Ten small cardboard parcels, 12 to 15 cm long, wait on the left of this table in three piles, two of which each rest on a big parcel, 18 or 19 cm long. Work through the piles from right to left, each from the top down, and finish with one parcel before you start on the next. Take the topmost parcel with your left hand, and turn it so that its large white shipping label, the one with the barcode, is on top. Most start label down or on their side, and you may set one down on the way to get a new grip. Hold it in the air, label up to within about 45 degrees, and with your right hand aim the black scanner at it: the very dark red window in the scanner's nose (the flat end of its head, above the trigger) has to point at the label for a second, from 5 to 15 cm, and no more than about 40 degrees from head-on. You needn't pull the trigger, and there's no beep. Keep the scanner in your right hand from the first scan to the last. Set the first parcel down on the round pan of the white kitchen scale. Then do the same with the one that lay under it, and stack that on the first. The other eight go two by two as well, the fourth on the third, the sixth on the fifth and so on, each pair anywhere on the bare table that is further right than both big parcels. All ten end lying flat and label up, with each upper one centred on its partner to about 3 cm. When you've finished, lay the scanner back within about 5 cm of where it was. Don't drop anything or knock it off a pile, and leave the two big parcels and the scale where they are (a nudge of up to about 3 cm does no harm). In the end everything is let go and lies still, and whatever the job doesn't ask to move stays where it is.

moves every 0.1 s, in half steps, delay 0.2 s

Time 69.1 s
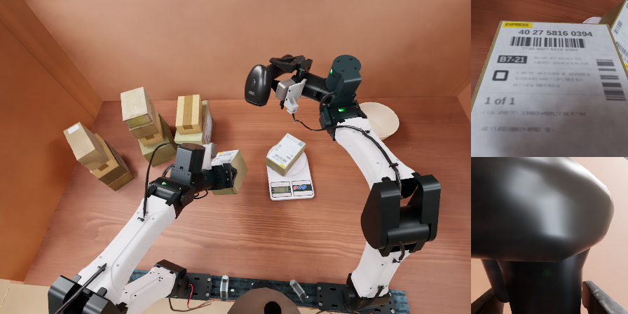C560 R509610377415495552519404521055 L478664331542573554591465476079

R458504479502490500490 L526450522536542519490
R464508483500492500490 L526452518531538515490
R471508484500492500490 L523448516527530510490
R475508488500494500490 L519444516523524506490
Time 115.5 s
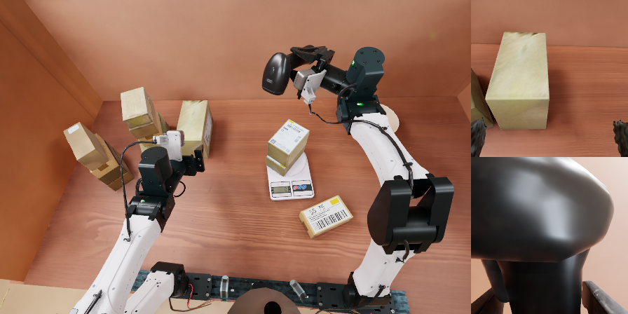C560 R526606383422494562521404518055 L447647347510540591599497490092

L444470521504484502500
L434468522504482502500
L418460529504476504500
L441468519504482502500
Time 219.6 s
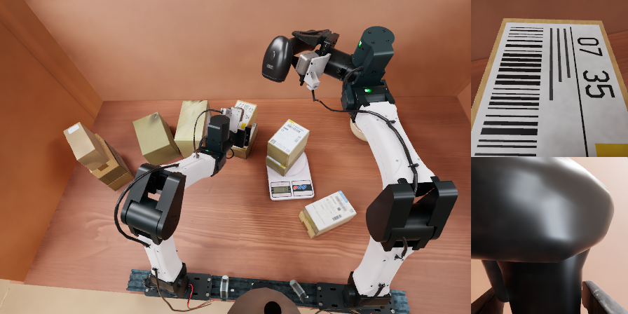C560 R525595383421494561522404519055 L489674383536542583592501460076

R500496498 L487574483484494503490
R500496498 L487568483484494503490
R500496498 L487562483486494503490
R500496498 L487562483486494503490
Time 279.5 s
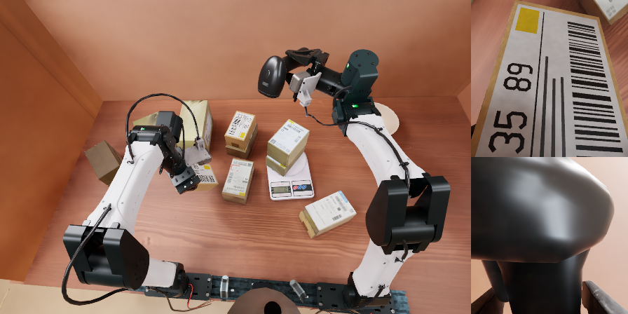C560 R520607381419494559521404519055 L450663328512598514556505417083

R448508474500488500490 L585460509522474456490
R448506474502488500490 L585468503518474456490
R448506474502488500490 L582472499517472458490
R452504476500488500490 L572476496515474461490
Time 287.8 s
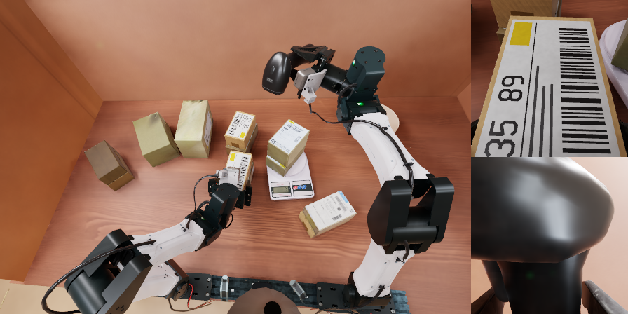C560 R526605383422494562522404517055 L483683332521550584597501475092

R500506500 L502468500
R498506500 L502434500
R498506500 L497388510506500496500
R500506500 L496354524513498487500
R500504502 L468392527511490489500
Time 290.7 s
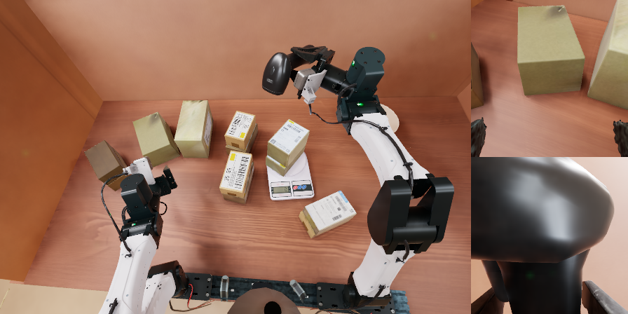C560 R526606383422494562522404518055 L414665334472543586595500531092

L438506499502490504500
L422508499502484504500
L448510498500490502500
L446506499502490502500
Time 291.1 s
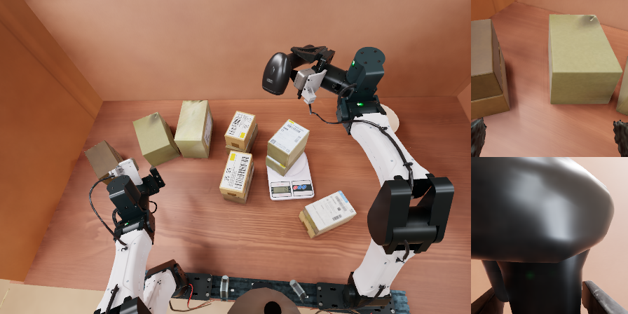C560 R526605383422494562522404518055 L403665334463540584592500540092

L434502502504486504500
L424506501502482502500
L442504501502488502500
L446490505504488504500
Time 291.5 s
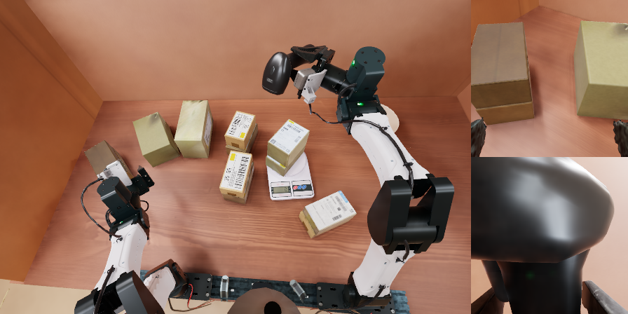C560 R526605383422494562522404518055 L392669334454540579587500550092

L448480506506488505500
L449480508506488505500
L453476508506488505500
L456476506506488503500
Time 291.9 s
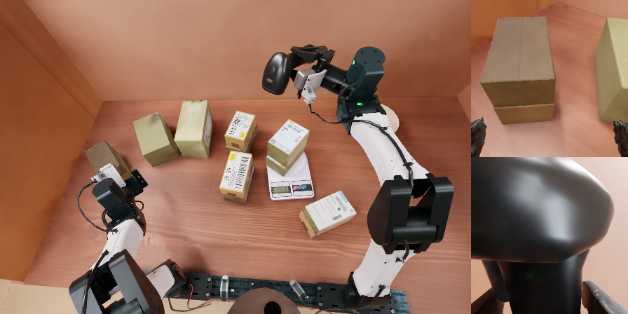C560 R526605383422494562522404518055 L386670334450539577584500554092

L460476505506490503500
L460476505508490503500
L462476505506490503500
L464478505506490503500
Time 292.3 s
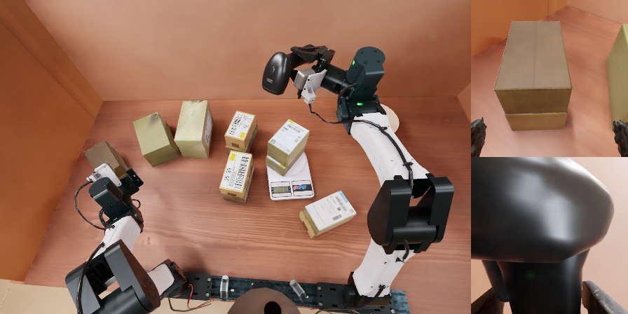C560 R526605383422494562522404518055 L382670334446538576582500558092

L464476505506490503500
L470476505506492503500
L476476504506494503500
L478474506506496503500
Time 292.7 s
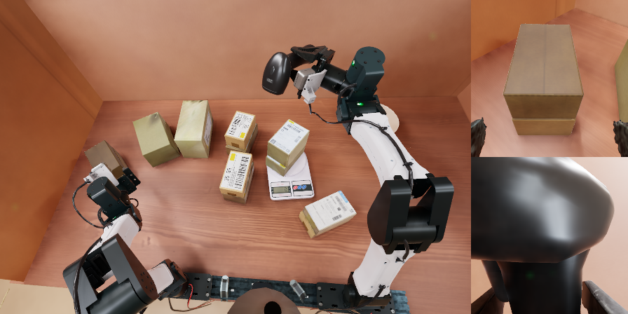C560 R526605383422494562522404518055 L380670334444537574579500561092

L480476506504498504500
L480478506504498504500
L482478506504498504500
L488482505
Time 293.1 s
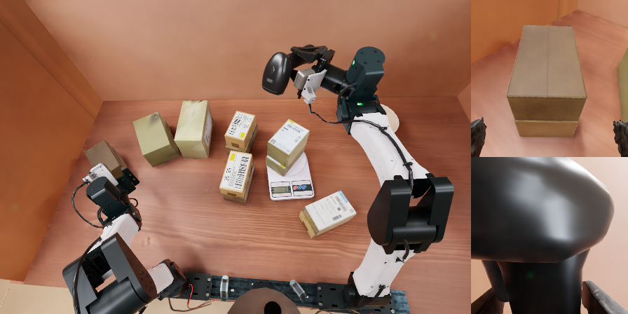C560 R526605383422494562522404518055 L378669334442536573579500562092

L494490503
L496494502
hold
hold
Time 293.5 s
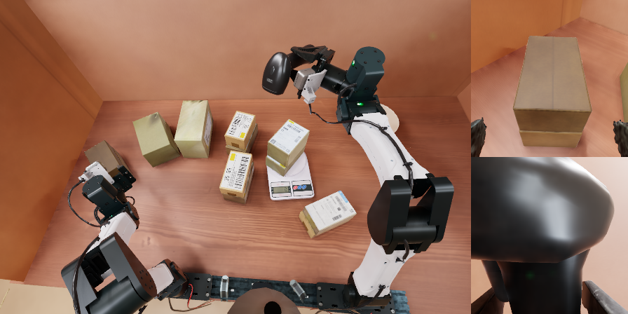C560 R526605383422494562522404518055 L377667334441534573578500562092

hold
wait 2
L488502521
L473502540
L461504558502502502500
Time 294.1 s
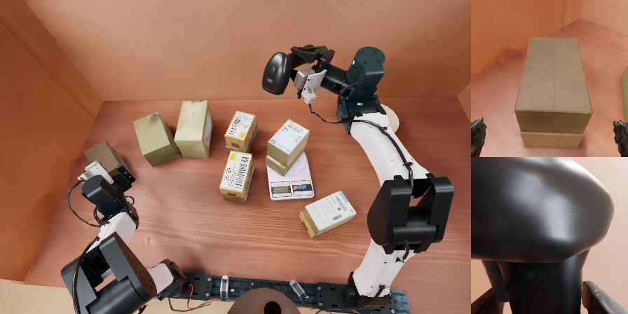C560 R526605383422494562522404518055 L376667335441535573578500562092

L463502557
L468504549
L481502532
L484504527
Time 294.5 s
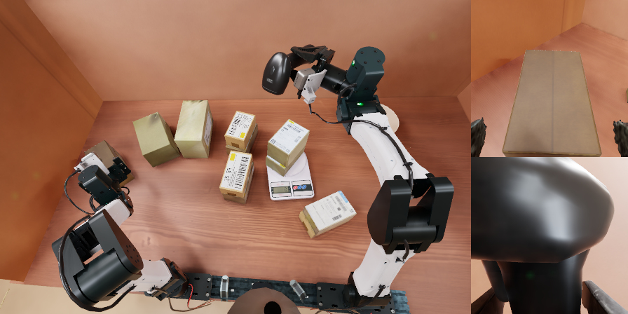C560 R526605383422494562522404518055 L369668345441534573578500562092

L488508525
L488514523502502502500
L492514519
L493512517
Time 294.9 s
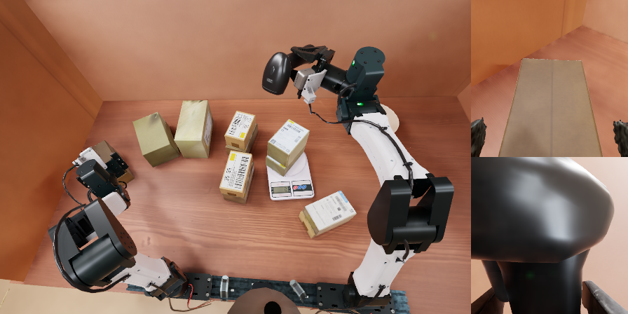C560 R526605383422494562522404518055 L366670349441533574578500562092

L493508517
L493506517
L495506514
L497508512502502502500
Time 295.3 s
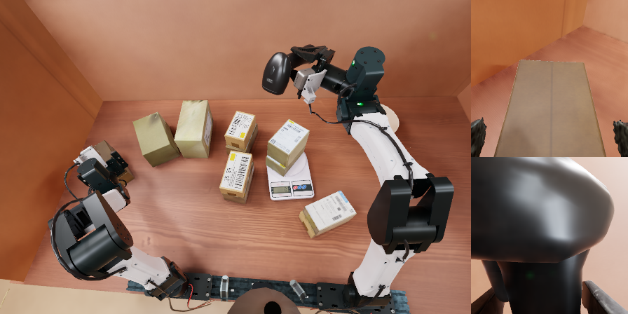C560 R526605383422494562522404518055 L364671352441533574578500562092

L499506508
L503506506
L502502504
L502500504
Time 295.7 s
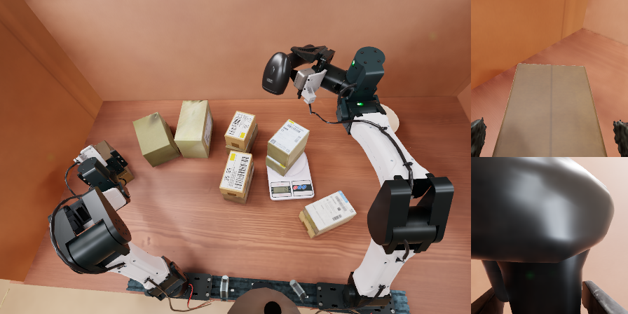C560 R526605383422494562522404518055 L363672353441532574578500562092

L504500504
L504502502
L504502502
L504504502
L502504502
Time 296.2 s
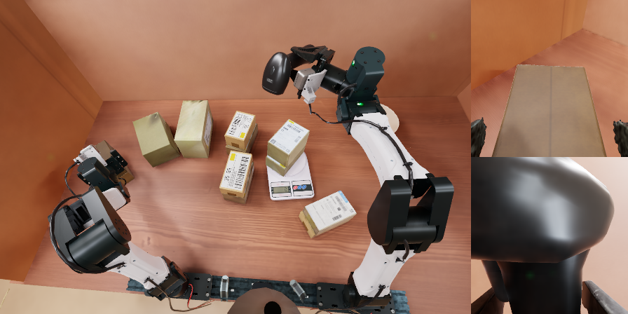C560 R526605383422494562522404518055 L363671353441531575578500562092

L502504500
hold
hold
hold
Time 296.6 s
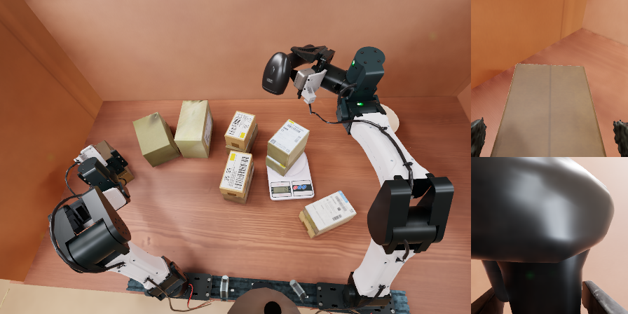C560 R526605383422494562522404518055 L363672353441531575579500562092

hold
L502504500
L500508498498500500500
L500512498
L500514498
L502516498
L502520496
L504524496
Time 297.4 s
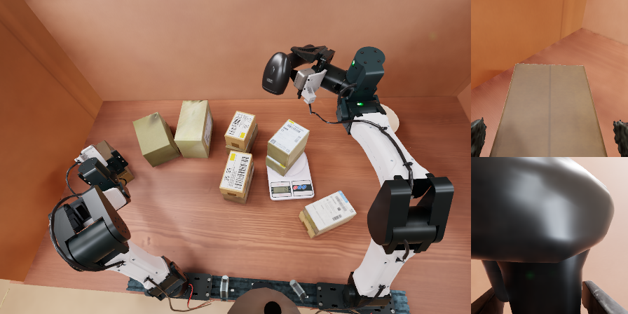C560 R526605383422494562522404518055 L363672353441530575579500562092

L503530494
L505532492
L505530492494500497500
L505524492494500497500
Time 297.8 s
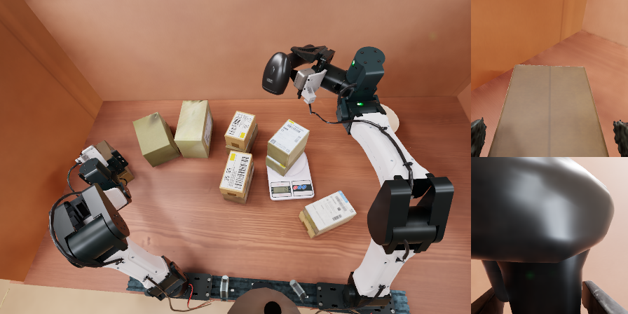C560 R526605383422494562522404518055 L363674354441530575579500562092

L505518492
L505518492
L505518492
L505518492
L505514494
L504510496
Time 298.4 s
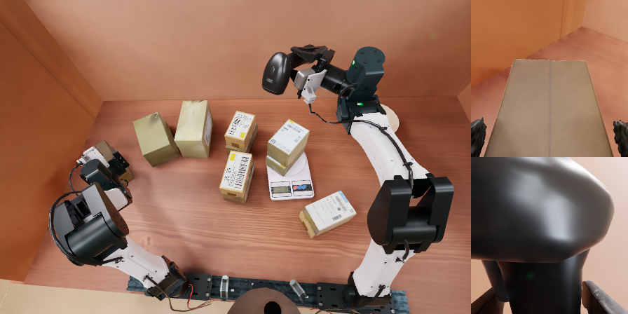C560 R526605383422494562522404518055 L363675353441531575579501561092

L502506496
L502504498
hold
hold
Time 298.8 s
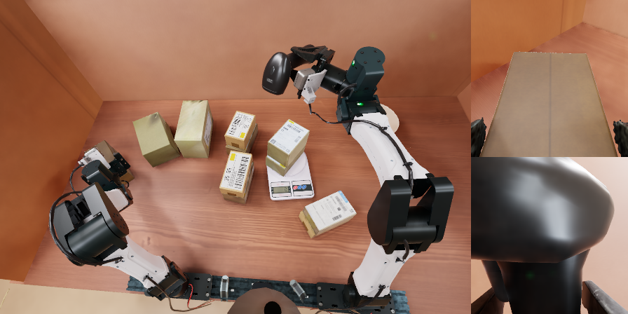C560 R526605383422494562522404518055 L363676353442532575579501561092

hold
L500530498
L500558498
L502560496
L502538496
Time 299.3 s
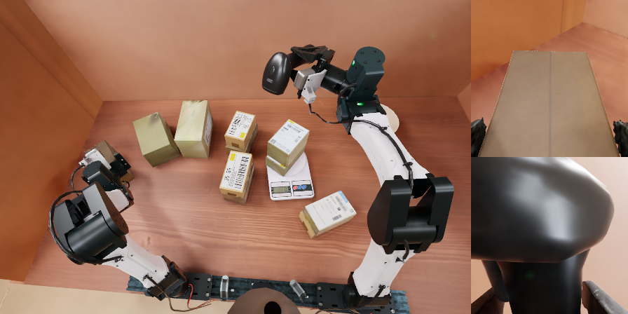C560 R526605383422494562522404518055 L363680353441531575579501561092

hold
L496488504
L496490502
L496490502
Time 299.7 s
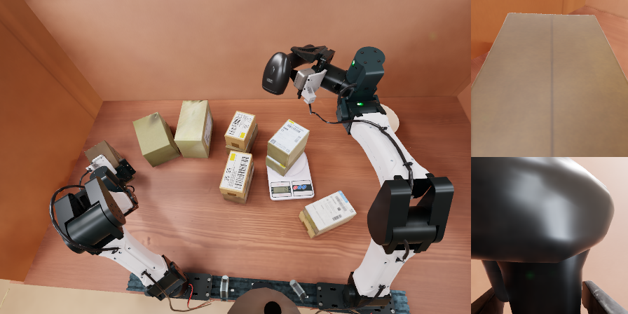C560 R526605383422494562522404518055 L364686352442534574579501561092

L496494502
L498494502
L498496502
L498496502500500502474
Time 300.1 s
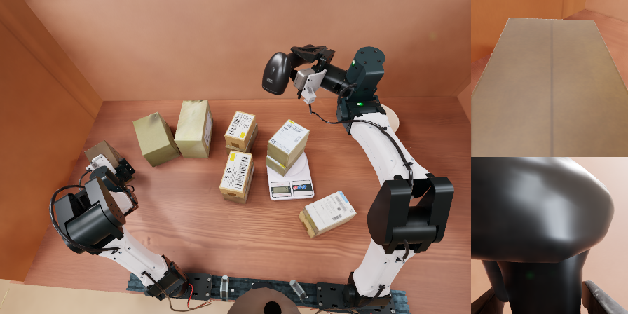C560 R526605383422494562522404518055 L364685352442533574579501561092

L498496500500500500474
L498498500500500500486
L498496502500500500489
L498496502500500500489
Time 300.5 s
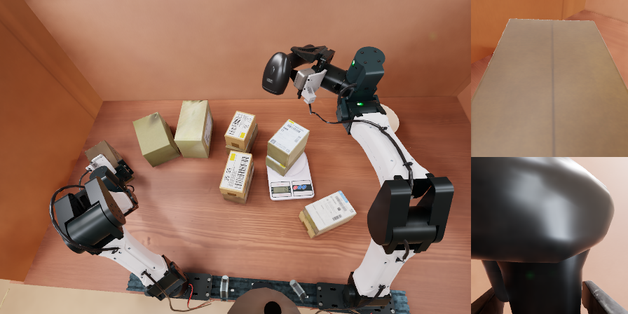C560 R526605383422494562522404518055 L364685352442533574579501561078

L498496502500500500489
L498460502506500505490
L498424502513500509490
L502410498508492497490
L504398498507486485490
L511392493508478477490
L517394489512472473490
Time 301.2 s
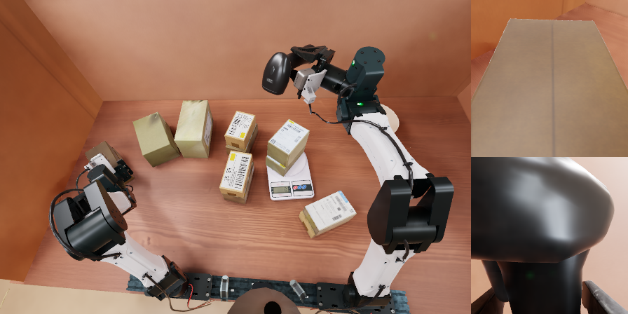C560 R526605383422494562522404518055 L365682350443541571578500563078

L533398483512470471490
L538402479511468469490
L546404474511466469490
L548404474513466469490
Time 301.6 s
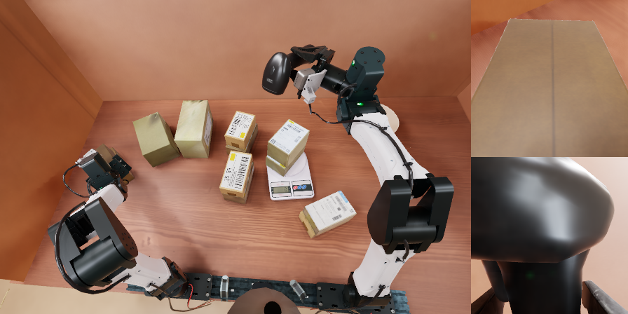C560 R526605383422494562522404518055 L372675344446560560569490572078

L552410473513464469490
L554418475511464469490
L558428477511464467490
L559434481509464467490
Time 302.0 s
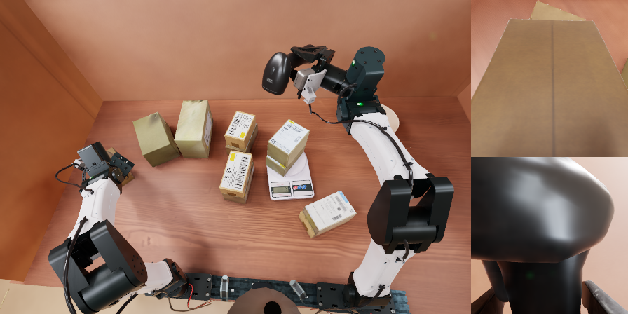C560 R526605383422494562522404518055 L384669337454575547555483582078

L559444485509466467490
L559450491507466467490
L562460493507466465490
L564470499505468461490
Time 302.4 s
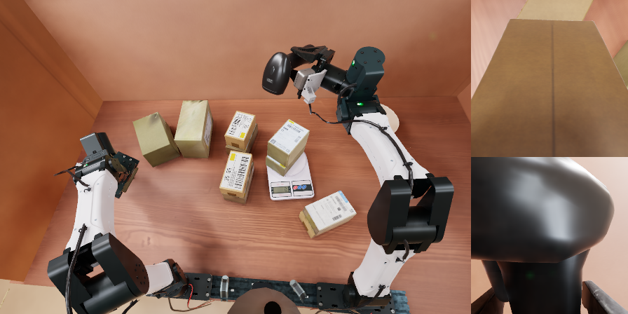C560 R526605383422494562522404518055 L395665331465587534538480590078

L566484500503468460490
L568498502498470458490
L570508500494470456490
L570510500492470457490
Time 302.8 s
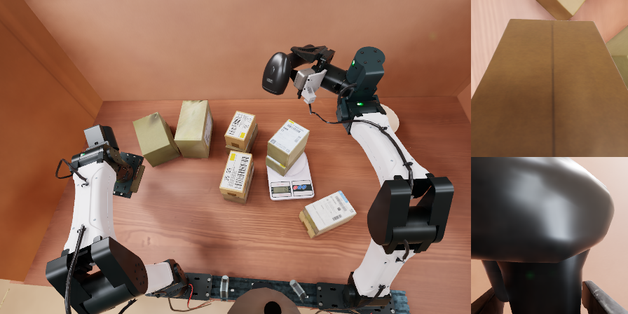C560 R526605383422494562522404518055 L406663327480595526520478596078

L568512500492472457490
L568514500492472457490
L564516499490472455490
L562518497488472455490
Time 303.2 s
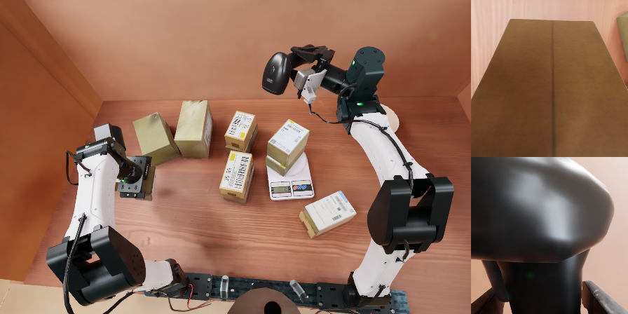C560 R526605383422494562522404518055 L416667325499599515503485599078

L552520498488472455490
L544520498486472453490
L532528499489478465490
L518530500492484477490
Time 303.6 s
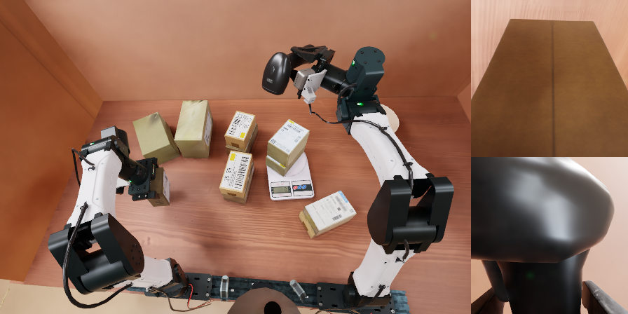C560 R526605383422494562522404518055 L424670324520598509489493599078

L514530497495490484490
L510530495495490488490
L507528493495492490490
L505526494495492492490
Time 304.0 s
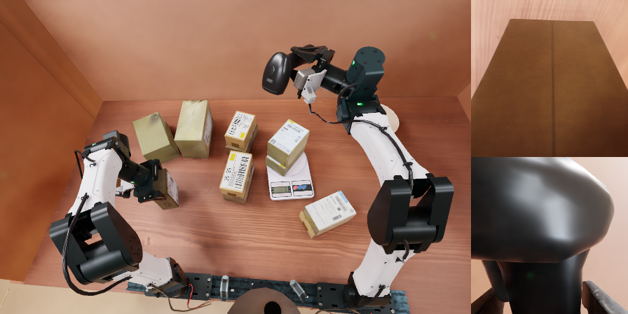C560 R526605383422494562522404518055 L426674324528596507484497599078

L505526494495492492490
L505526494493492493490
L505524492493492493490
L505518494496494494490
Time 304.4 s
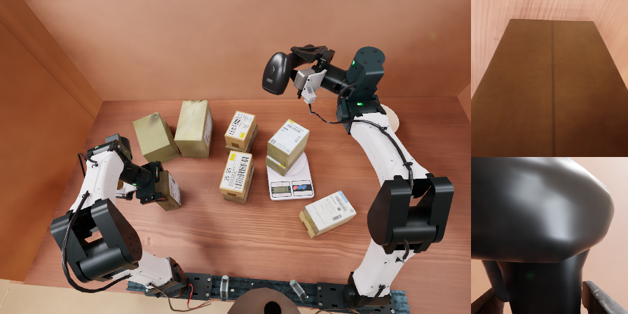C560 R526605383422494562522404518055 L427678324530595507483498599078

L503512492496494494490
L503510494496494496490
L503510494496494496490
L503510494496494496490
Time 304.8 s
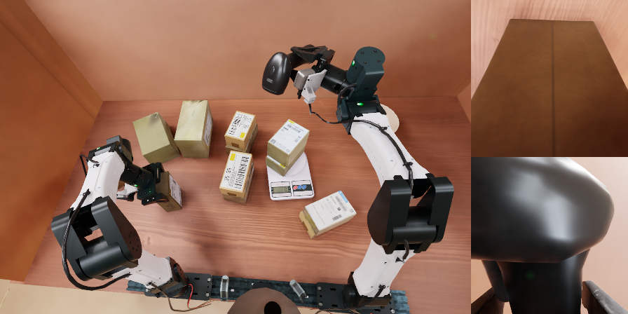C560 R526605383422494562522404518055 L427678324531595507483498598078

L505510494496494496490
L503508494496496496490
L502504496
hold
hold
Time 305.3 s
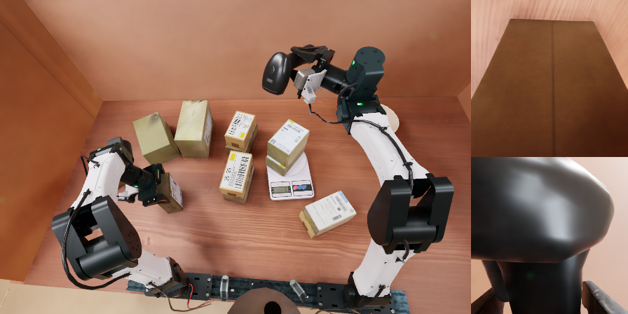C560 R526605383422494562522404518055 L427680323532595506481500598078

hold
L500500500500500500515
L500500500500500500516
L500500500500500500510
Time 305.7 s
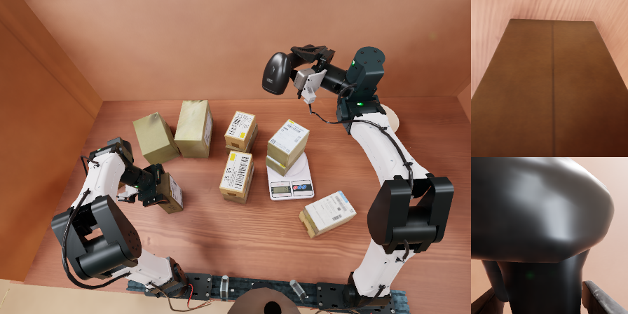C560 R526605383422494562522404518055 L427680323532594506480500598082

hold
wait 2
L498474502
L497446506
L493426513501500514500
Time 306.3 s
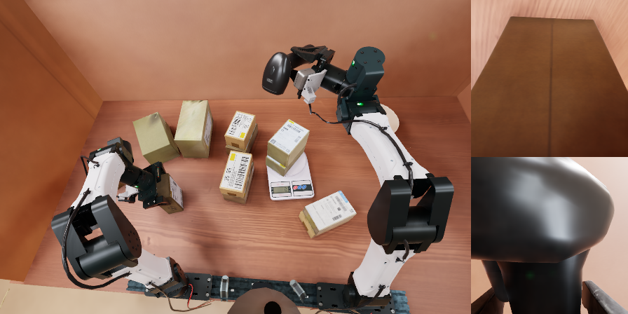C560 R526605383422494562522404518055 L428678322533594504480502598092

L490422519502500528500
L491426511499500540500
L493424507498502548500
L488420505500500552500
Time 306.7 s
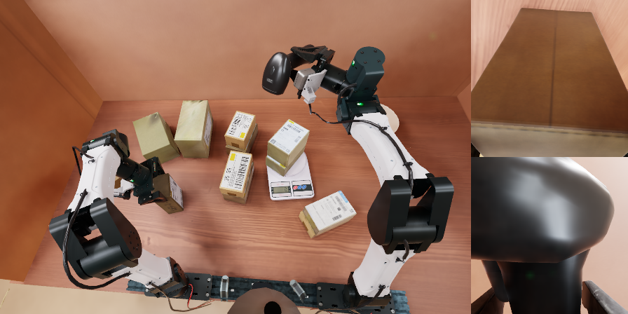C560 R526605383422494562522404518055 L428670324527596501480504598092

L482418504501500554500
L482440504508542542500
L480460506512588527500
L484474503511626515500
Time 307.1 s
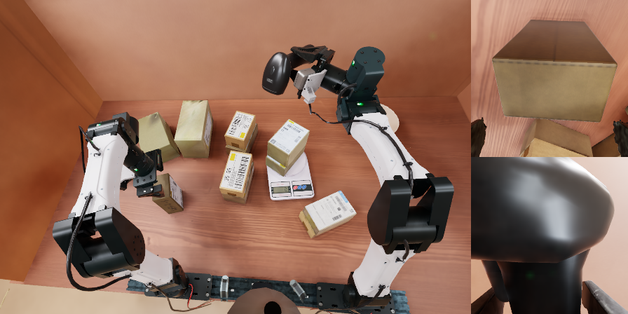C560 R526605383422494562522404518055 L428661324507600497484504599092

L490476503511648511500
L494476504511658507500
L494476504511664507500
L497476506510666505500
